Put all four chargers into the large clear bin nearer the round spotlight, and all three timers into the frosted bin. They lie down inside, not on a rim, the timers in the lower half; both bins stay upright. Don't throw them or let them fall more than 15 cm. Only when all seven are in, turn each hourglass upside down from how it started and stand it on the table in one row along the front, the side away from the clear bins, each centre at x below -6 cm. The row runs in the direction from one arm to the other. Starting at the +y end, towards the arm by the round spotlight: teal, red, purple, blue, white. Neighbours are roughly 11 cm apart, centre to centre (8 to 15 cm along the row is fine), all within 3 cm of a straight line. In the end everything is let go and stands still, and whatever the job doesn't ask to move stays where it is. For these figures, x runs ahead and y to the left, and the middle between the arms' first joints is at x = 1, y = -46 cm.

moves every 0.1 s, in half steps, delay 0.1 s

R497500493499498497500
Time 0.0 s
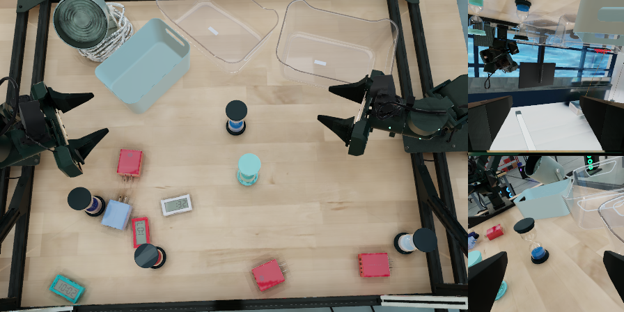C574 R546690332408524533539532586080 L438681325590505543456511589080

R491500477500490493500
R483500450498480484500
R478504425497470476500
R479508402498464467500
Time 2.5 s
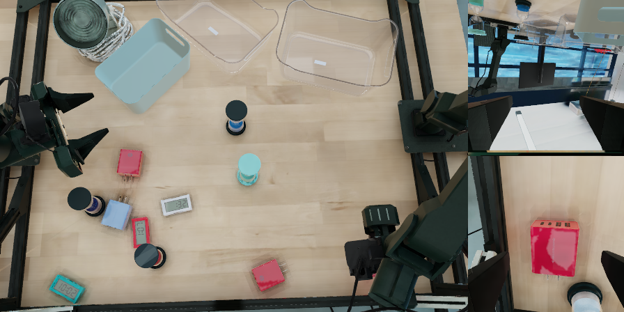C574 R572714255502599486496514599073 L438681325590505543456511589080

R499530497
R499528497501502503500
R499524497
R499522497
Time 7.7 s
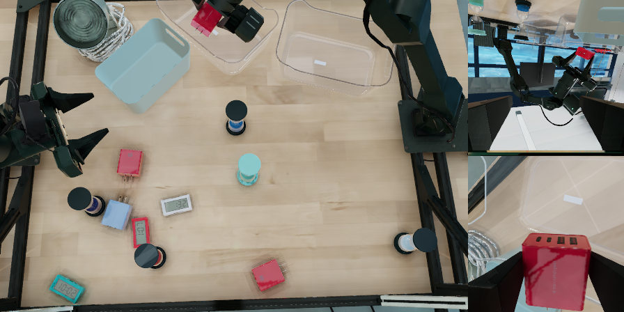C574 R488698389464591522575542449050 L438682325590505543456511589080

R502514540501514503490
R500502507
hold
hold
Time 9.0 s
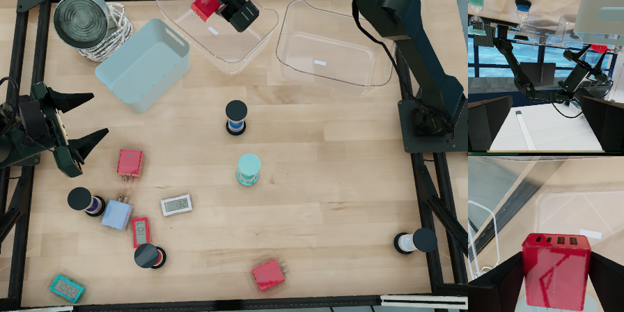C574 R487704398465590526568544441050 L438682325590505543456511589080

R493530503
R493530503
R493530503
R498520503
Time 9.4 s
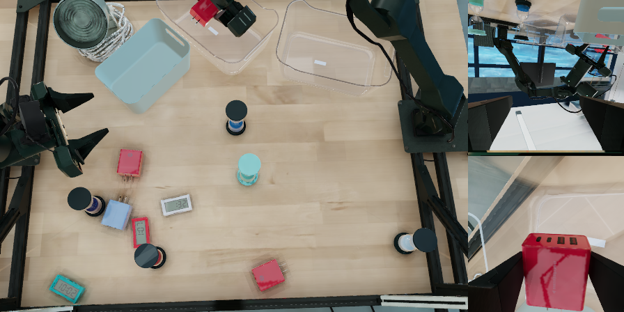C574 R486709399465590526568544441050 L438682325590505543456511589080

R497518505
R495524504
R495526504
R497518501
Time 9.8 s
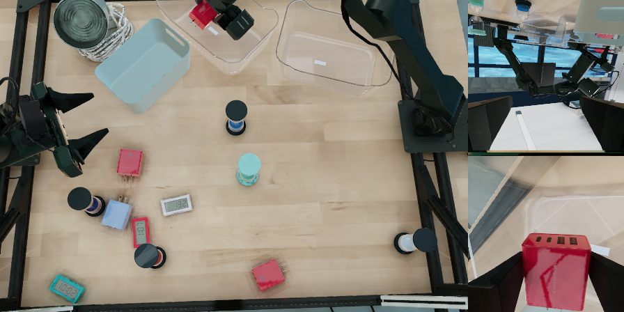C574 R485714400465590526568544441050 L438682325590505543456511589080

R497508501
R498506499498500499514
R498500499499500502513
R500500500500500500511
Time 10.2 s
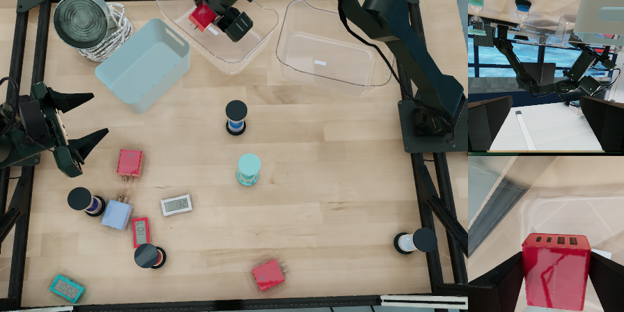C574 R485716400465590526568543441055 L438682325590505543456511589080

hold
hold
hold
hold
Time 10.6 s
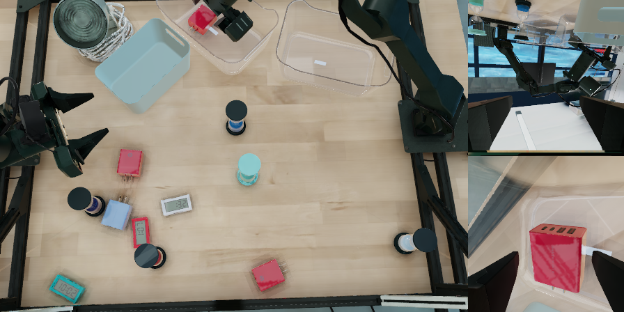C574 R485716400465590526568544441061 L438682325590505543456511589080

R504488498
R506480494
R506470494
R507468497
R505468496
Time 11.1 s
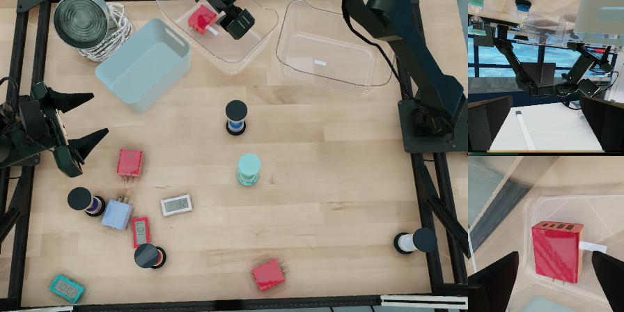C574 R486712399465590526568543441061 L438682325590505543456511589080

R505470496
R507468497
R505472496
R504472498
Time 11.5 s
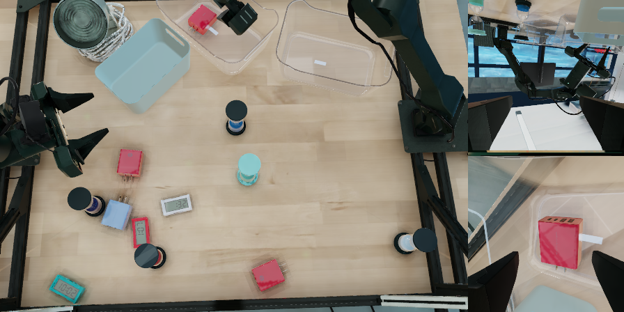C574 R487707398465590526568543441061 L438682325590505543456511589080

R507472497
R507466497
R505468496
R503468495
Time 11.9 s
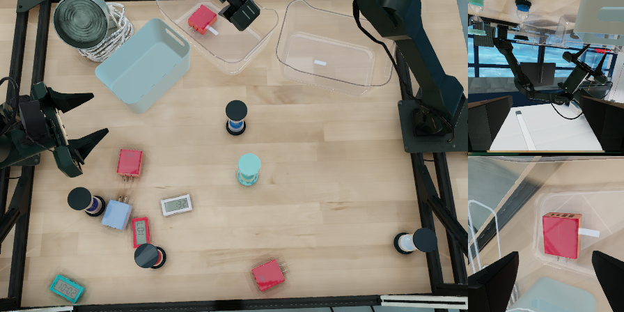C574 R488702398465590526568543441061 L438682325590505543456511589080

R504466493
R507468497
R507474497
R506472499500500500508
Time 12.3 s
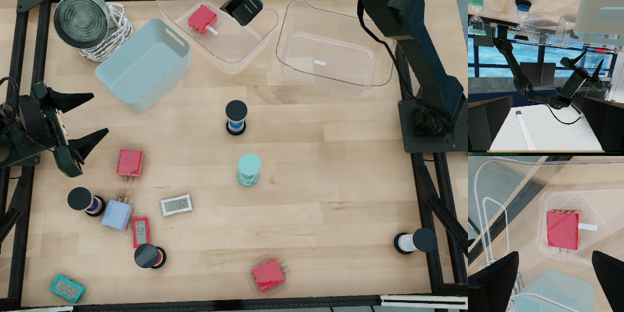C574 R489695397465590526568543441061 L438682325590505543456511589080

R505472496500500500508
R505468496501500503505
R502484497
R499494497
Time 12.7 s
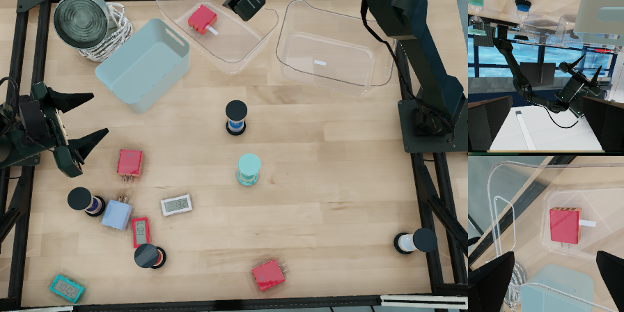C574 R490691396465590526568543441068 L438682325590505543456511589080

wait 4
R497500493501496498500
R488502471502486497500
R475504440504472493500
R465510404507458490500
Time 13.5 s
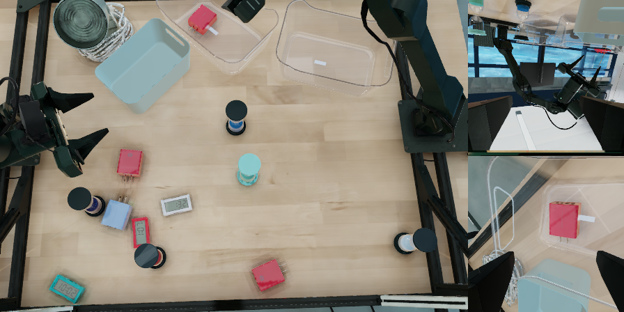C574 R489690393464590525572543445068 L438682325590505543456511589080

R462512373511446488500
R464516348514436486500
R469518327516426484500
R476518310517416485500
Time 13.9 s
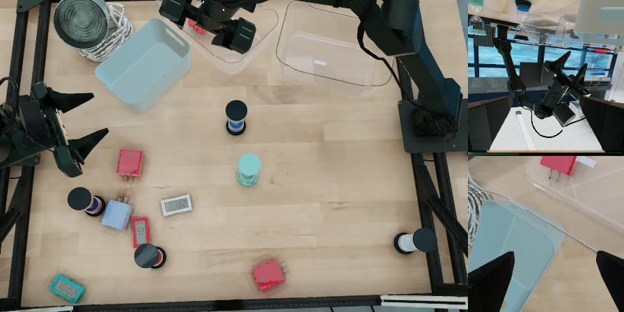C574 R482693366464592516590539481068 L438682325590505543456511589080

R491520294519410486500
R509522286521406487500
R528520283521404487500
R545520287522402488500
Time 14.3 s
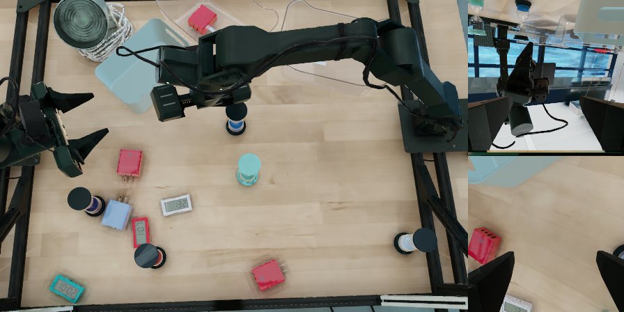C574 R481697326466594505585529543068 L438682325590505543456511589080

R562520293523400491500
R578520304522402493500
R590518322521406495500
R595516340519412496500
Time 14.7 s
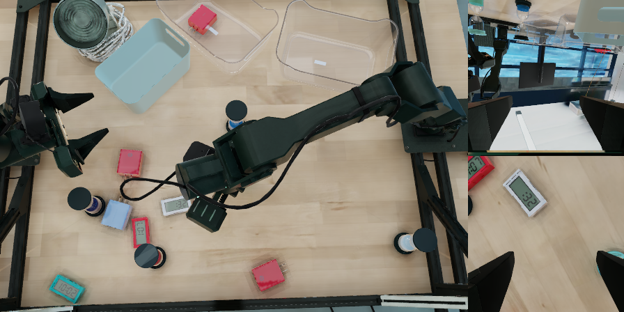C574 R494701286472596496538515591068 L438682325590505543456511589080

R598518361518418495500
R595514383516428498500
R587510407513438499500
R574510429510448499500
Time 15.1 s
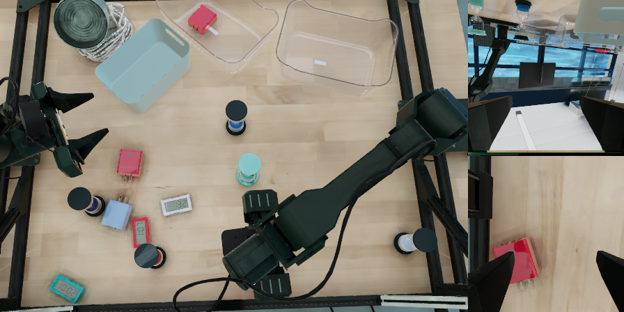C574 R512704260478597493485504599068 L438682325590505543456511589080

R555506450507462500500
R534504470506478499500
R513500487503492499500
hold
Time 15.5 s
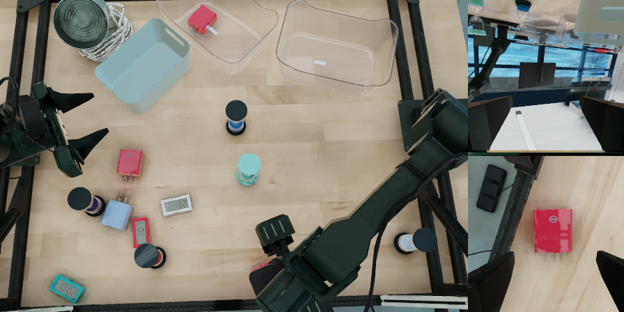C574 R522705251481598492462500593068 L438682325590505543456511589080

hold
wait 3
R498512499
R497524501
R496530499
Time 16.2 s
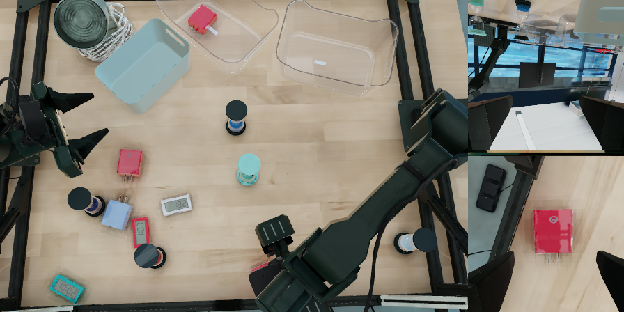C574 R522706250480598492462500593068 L438682325590505543456511589080

R497532498
R497530498
R498530496
R496530499
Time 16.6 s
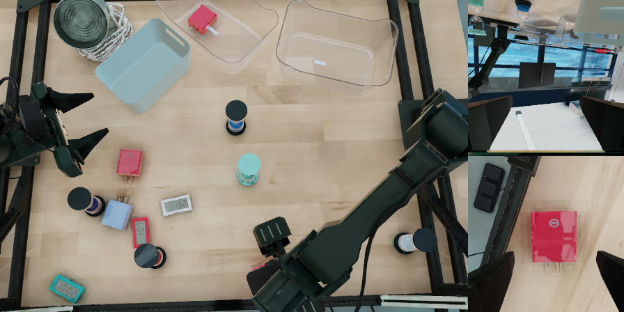C574 R521712250481598492463500593068 L438682325590505543456511589080

R497524501
R498522496
R497524498
R497526498
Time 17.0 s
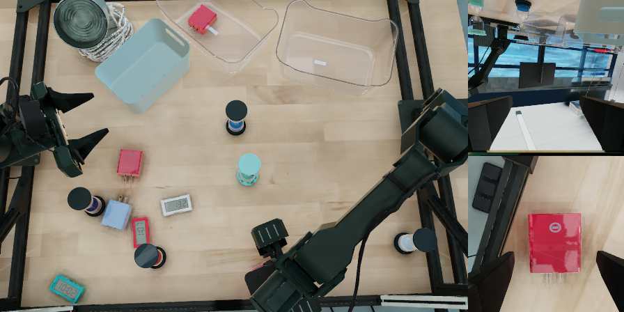C574 R520717250480598492463500593068 L438682325590505543456511589080

R498524499
R499522497
R498516499
R498510499
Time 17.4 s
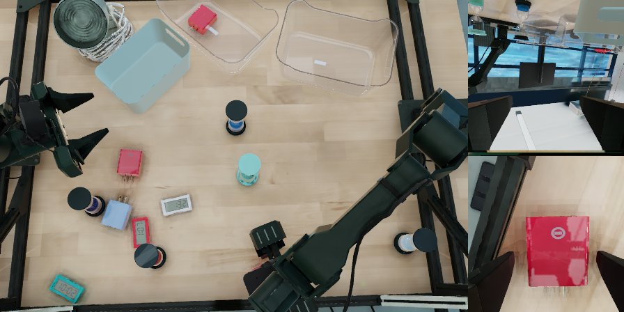C574 R520721250480598492463500593068 L438682325590505543456511589080

R501508498
R501504498499498502460
R503502499500498500460
R500500500500500500460
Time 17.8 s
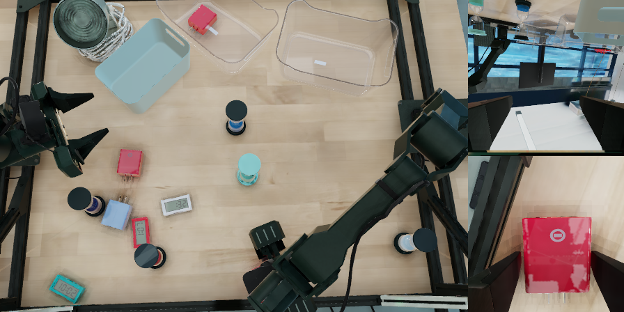C574 R520723250480598492462500593052 L438682325590505543456511589080

R499496497498500499460
R500500500500500500460
R499500497500500500460
R502488501
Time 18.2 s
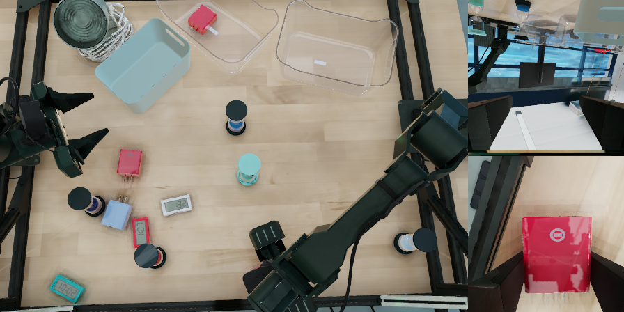C574 R520723250481598492462500592048 L438682325590505543456511589080

R501476503
R500468500
R498468499
R500468500
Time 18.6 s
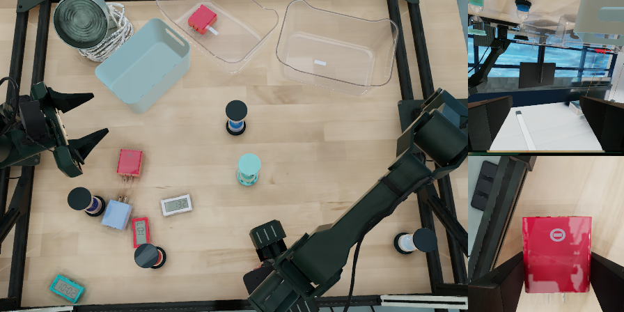C574 R520719250481598492462500592048 L438682325590505543456511589080

R501480498
R498492499
hold
hold
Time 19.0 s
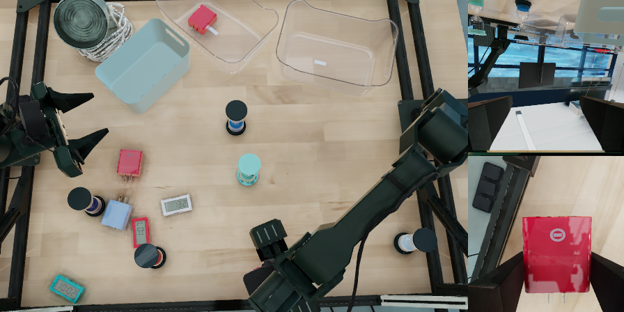C574 R520715250481598492462500592048 L438681325590505543456511589080

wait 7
R491494511499502502490
R468478544500512500490
R438454586500524500490
R415432631499534502490
R411416669499540502490
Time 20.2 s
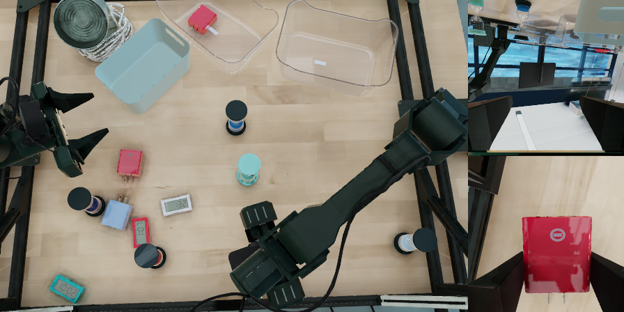C574 R511710262480598494473500596048 L438681325590505543456511589080

R421406700499546502490
R440400718499550502490
R468400727499550502490
R495404719499548502490
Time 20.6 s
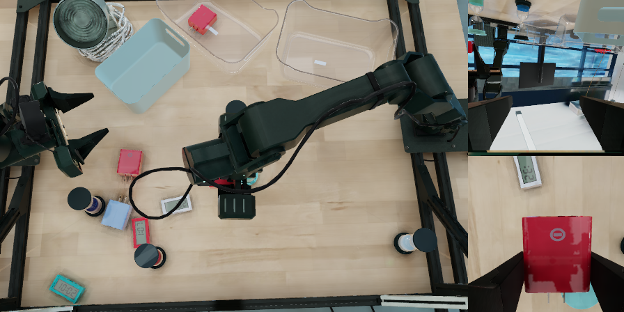C574 R497691302478598500505501600048 L438681325590505543456511589080

R517416697499544502490
R531428658497536501490
R533446619500528500490
R524468569500518500490
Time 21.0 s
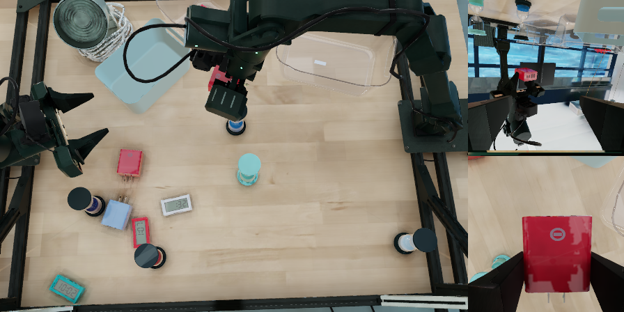C574 R500675339479598506534502594048 L438681325590505543456511589080

R509488526500506500490
R502498504
hold
hold
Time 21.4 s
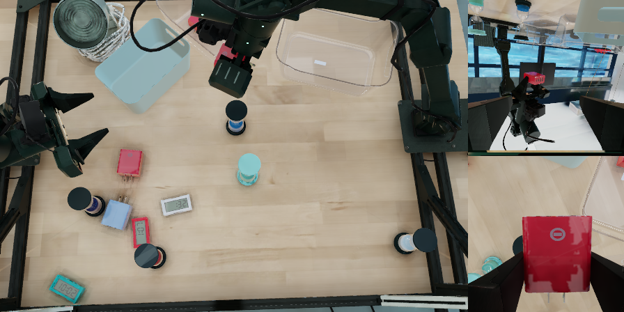C574 R503672344479598507538502592048 L438681325590505543456511589080

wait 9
R493516522499506497490
R481558579499520494490
R478608647498536489490
R492640685496546485490
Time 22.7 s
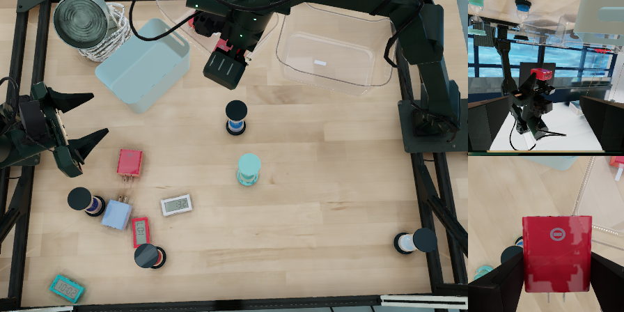C574 R500679354482598507546502589048 L438681325590505543456511589080

R511636674495542487490
R519596619496530492490
R508540549499512497490
R501508506
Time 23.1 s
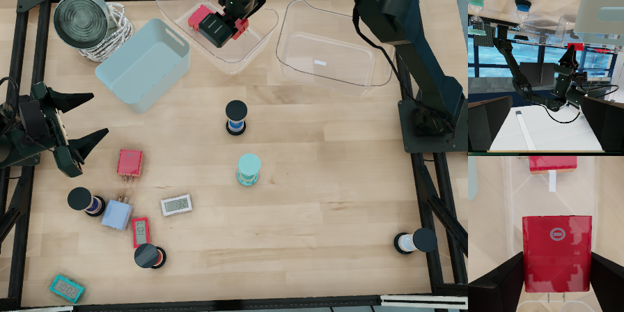C574 R503701383491599508566499575048 L438681325590505543456511589080

hold
hold
hold
hold
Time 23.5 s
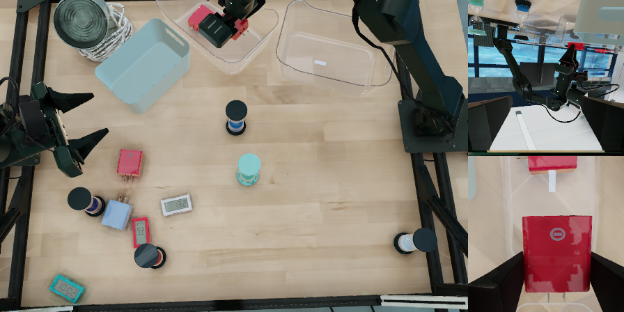C574 R503702383491599508566499575048 L438681325590505543456511589080

hold
L501500498
L506498492494504501500
L512492482490508501500
L519492472486510503500
L522490464478512504500
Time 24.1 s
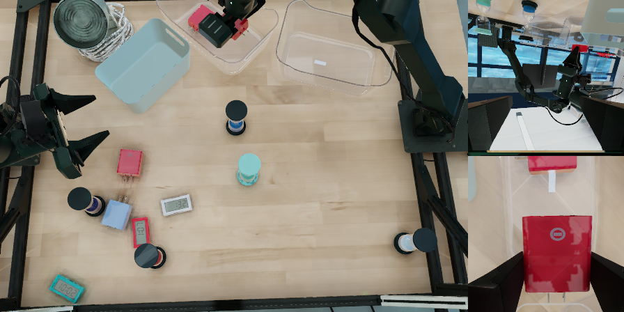C574 R503702383491599508566500575048 L440681322591507540459515590080

L526494457473514508500
L528500451471516512500
L528502447467516514500
L525506445463512519500
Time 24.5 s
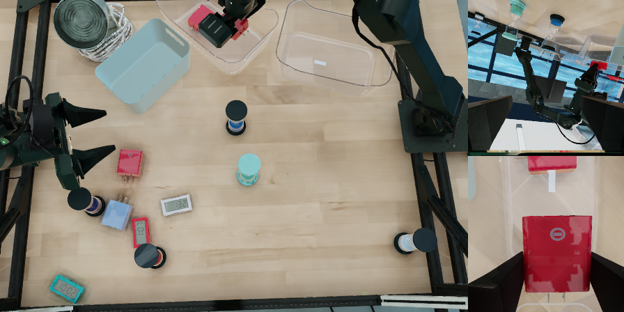C574 R503702383491599508566499575048 L445680314594519528467529590080

L522510445459508525500
L521516444457504529500
L517518446454500532500
L511522447456496533500
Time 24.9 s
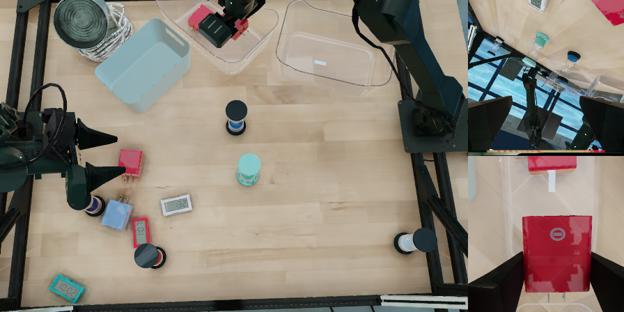C574 R503702383491599508566499575048 L449683304590539517465544583080

L506522451457492536500
L503522456458486537500
L498522460461482536500
L495520465467480535500
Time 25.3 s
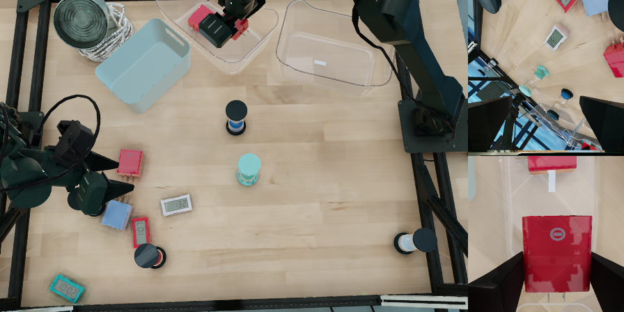C574 R503702383491599508566499575048 L451687294577563506449557565080

L493518471470480533500
L493516474474482531500
L493514478479484524500
L496508485486486517500
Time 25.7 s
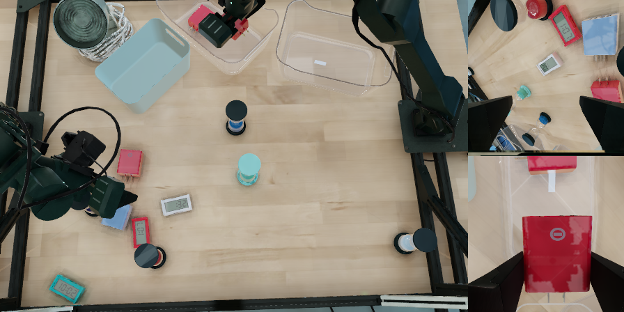C574 R503702383492599508567499575048 L449691287559581500427554542080

L497506493493492510500
L498502496497498505500
hold
hold
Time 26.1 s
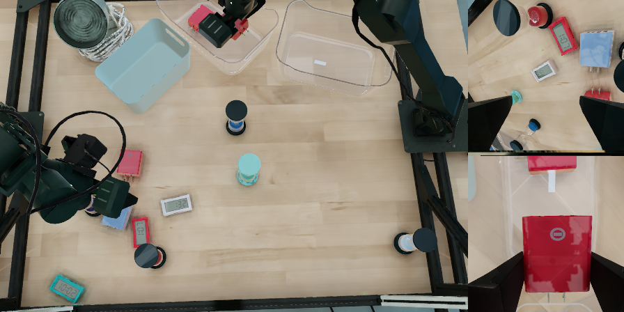C574 R503702383492599508567499575048 L448692286554584498422551536080

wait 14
R497512501
R496524502
R497532501
R499530502
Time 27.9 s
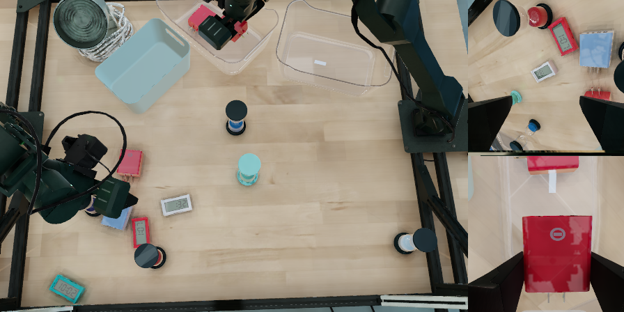C574 R503705383491599508567499575048 L448692286553584498421551536080

R499530502
R498530503
R499530502
R499520502
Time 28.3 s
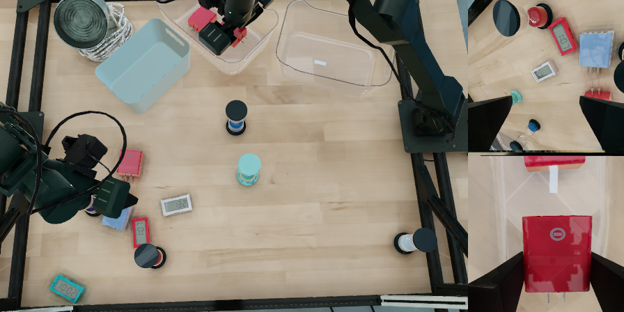C574 R502711383491599508567499575048 L448692286553584498421551536080

R499516502
R499514502
R498510499500500500515
R500504500498500499515
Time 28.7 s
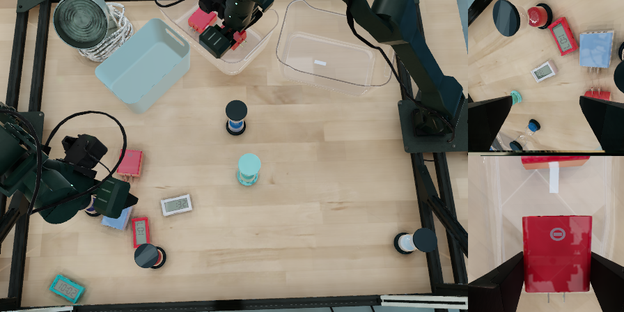C574 R502714383491599508567499575048 L448692286553584498421551536080

R499498502500500500513
hold
hold
hold
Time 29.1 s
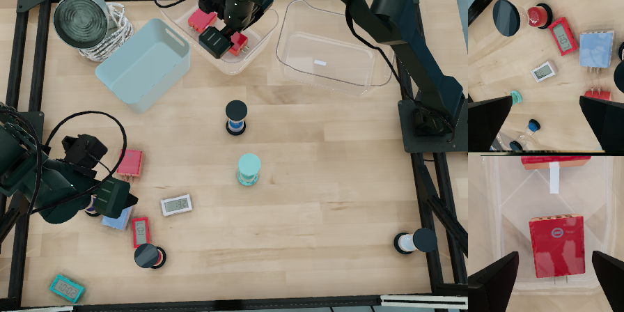C574 R502714384492599508567499575061 L448692286553584498421551536080

hold
R507492497
R513480495
R516476491
R514474493
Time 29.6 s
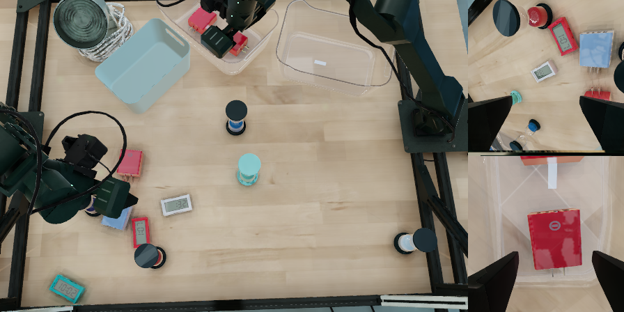C574 R504712383492599508567499575061 L448692286553584498421551536080

R514474493
R514474493
R514474493
R511480495
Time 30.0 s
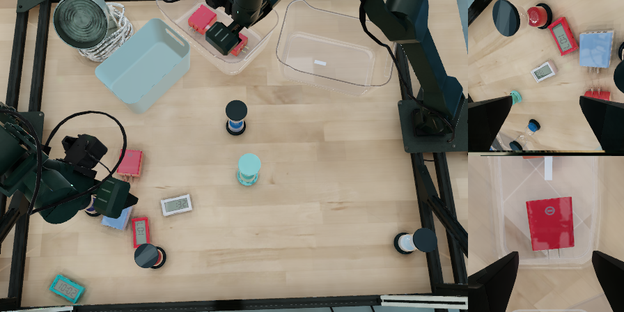C574 R507707382492599508567499575061 L448692286553585498421550536080

R512480493
R513478495
R514474493
R514474493
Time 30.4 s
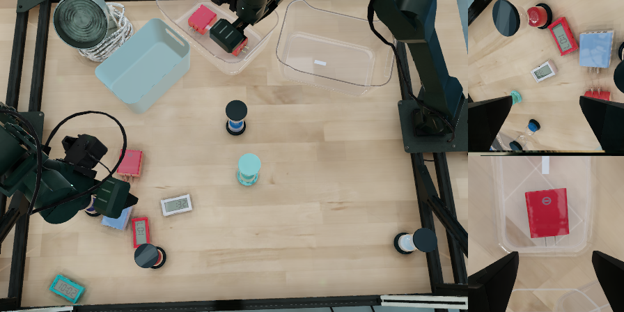C574 R509703381492599508567499575061 L448692286553585498421550536080

R513478495
R513478495500500500518
R514476493498500499518
R513476495500500500512
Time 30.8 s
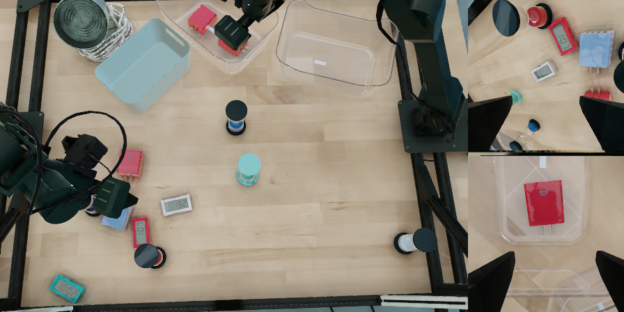C574 R511699379492599508567499575067 L448692286553585498421550536080

R505486496
R501494498
hold
hold
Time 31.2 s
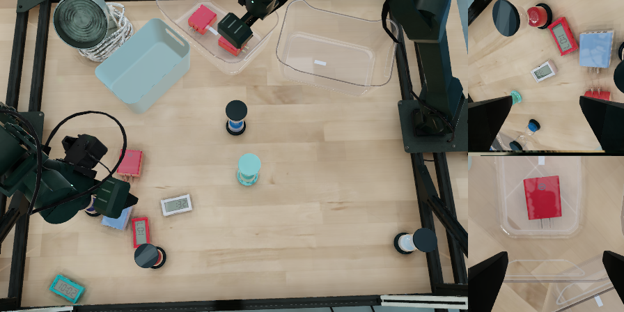C574 R513696379492599508567499575079 L448692286553585498421550536080

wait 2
R499496487499496502500
R497484450501484503500
R497472404503468507500
R505464359503450509500
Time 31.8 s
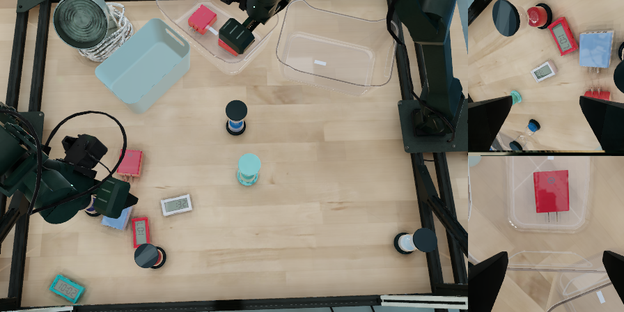C574 R513694372490599508561500579079 L448692286553585498421550536080

R524462335505440513500
R546466324504434515500
R563474328504432515500
R580486342504432515500
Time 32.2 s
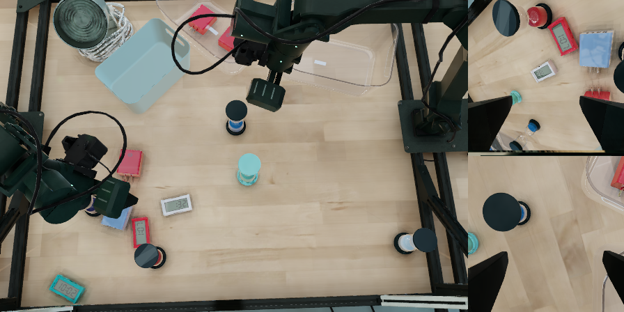C574 R517687344479598505529501596079 L448692286553585498421550536080

R586494368503436514500
R582500396501446513500
R567506425501458510500
R543506457500474507500
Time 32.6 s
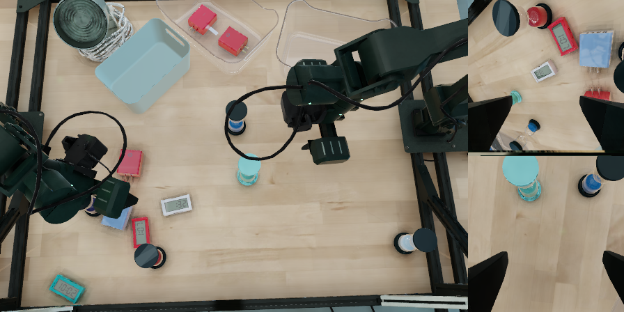C574 R534685315469595494482500598079 L448692286553585498421550536080

R517504485501490503500
R502500497
hold
hold
